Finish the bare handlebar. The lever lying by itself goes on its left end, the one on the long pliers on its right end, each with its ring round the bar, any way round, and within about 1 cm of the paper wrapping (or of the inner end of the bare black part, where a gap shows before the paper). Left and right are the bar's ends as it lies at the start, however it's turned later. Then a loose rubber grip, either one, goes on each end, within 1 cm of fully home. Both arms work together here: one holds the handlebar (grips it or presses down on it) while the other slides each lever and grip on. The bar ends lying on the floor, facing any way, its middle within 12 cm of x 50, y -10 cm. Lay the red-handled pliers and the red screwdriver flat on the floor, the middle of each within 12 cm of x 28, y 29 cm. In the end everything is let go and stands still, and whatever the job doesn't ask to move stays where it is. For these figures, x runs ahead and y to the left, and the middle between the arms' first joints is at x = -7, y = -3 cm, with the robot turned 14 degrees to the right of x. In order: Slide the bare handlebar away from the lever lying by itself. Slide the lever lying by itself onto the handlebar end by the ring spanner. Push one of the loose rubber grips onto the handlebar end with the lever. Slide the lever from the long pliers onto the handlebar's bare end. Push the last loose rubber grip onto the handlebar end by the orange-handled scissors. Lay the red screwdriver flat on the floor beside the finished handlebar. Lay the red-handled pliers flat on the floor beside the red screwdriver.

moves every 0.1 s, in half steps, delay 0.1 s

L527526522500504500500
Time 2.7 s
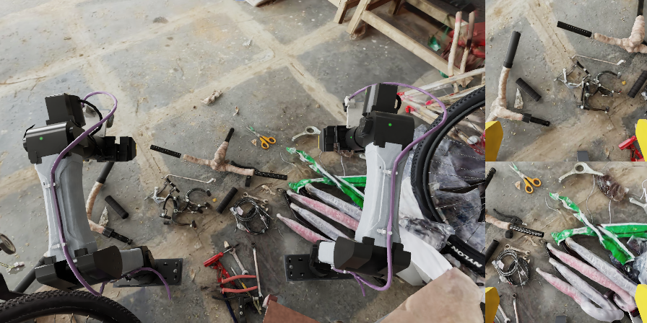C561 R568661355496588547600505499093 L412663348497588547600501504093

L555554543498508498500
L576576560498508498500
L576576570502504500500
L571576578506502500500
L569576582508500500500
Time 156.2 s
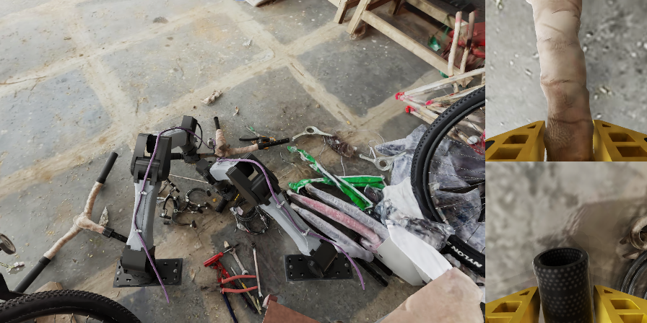C561 R485778365519598510580491441033 L444770405508597522519520404029

R501514488 L501514480496506508490
R501512488 L501514480496504508490
R499512488 L501514480496504508490
R497474488 L501514480496506508490
R493436486 L501514480496506508490
R495408488496496500490 L501514480496506508490
R498380494496490500490 L501514480496506508490
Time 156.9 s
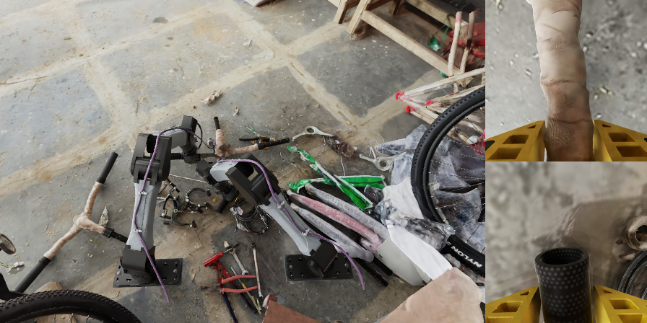C561 R485779365520598510580490441032 L444770405508597522519520404029

R509370515496478504490 L501514480496504508490
R524376531496466504490 L501514480496504508490
R544398535492452500490 L501514480496506508490
R561416542492446498490 L501514480496506508490
R569424544492442496490 L501514480496506508490
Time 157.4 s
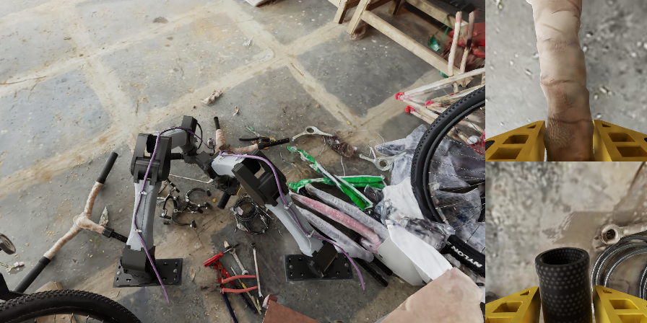C561 R488764367518598512588490454032 L444770405508597522519520404029

R563422546494438498490 L501514480496506508490
R551418553498436502490 L501514480494504508490
R546416557502436502490 L501514480496504508490
R546420561504436502490 L501514480496506508490
R548422563504434502490 L501514480496506508490
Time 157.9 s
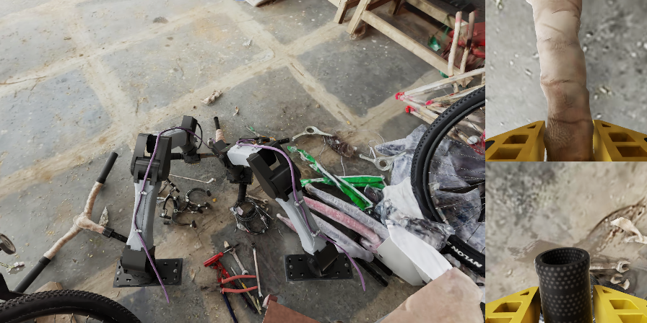C561 R501758372517598510598484485032 L444770405508597522519520404029

R552426563506434500490 L501514480496506508490
R552426563506434498490 L501514480496504508490
R552426563508434498490 L501514480496504508490
R550426565510434497490 L501514480496506508490
R552426563510436495490 L501514480496506508490
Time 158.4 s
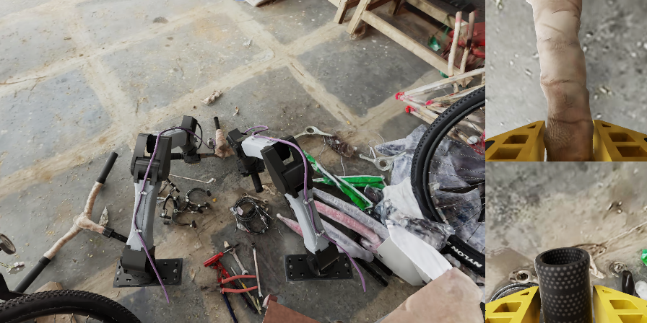C561 R511754380515598512596483520032 L444770405508597522519520404029

R554428565510436493490 L501514480496506508490
R554430565510436493490 L501514480496506508490
R554430565510436491490 L501514480496504508490
R556430565511436491490 L501514480496504508490
R554430565511436489490 L501514480496506508490
